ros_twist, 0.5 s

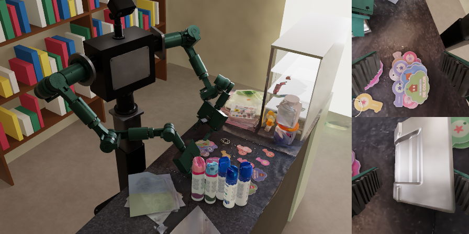R 523 39 30, 43 27 -86, 32 -94 -14, 79. L 393 183 136, -18 -52 -84, -98 11 14, 79. Base. Camera 1413 -944 1281, -60 56 -56, 68 73 0

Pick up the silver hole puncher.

right_twist: {linear: {x: -0.003, y: 0.004, z: -0.009}, angular: {x: 0.00, y: 0.00, z: 0.00}}
right_gripper: {position: 0.080}
left_twist: {linear: {x: 0.000, y: 0.000, z: 0.000}, angular: {x: 0.00, y: 0.00, z: 0.00}}
left_gripper: {position: 0.080}
cmd_vel: {linear: {x: 0.000, y: 0.000}, angular: {z: 0.000}}
